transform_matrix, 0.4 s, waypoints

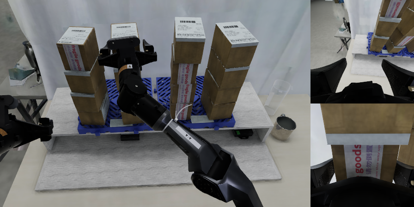R 476 74 472, 99 11 1, -11 99 0, 99. L 241 317 381, 78 5 -62, 7 -100 0, 98. Camera -131 0 828, 71 -1 -71, -2 -100 0
right matrix: 0.011 -0.114 0.993 0.476 0.005 0.993 0.114 0.074 -1.000 0.004 0.012 0.472; gripper: 0.099
left matrix: 0.618 0.065 0.783 0.241 0.043 -0.998 0.049 0.317 0.785 0.004 -0.620 0.381; gripper: 0.098

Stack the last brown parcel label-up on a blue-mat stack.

right matrix: 0.002 -0.117 0.993 0.407 0.002 0.993 0.117 0.068 -1.000 0.002 0.002 0.473; gripper: 0.100
left matrix: 0.618 0.067 0.783 0.241 0.044 -0.998 0.051 0.317 0.785 0.003 -0.620 0.381; gripper: 0.100
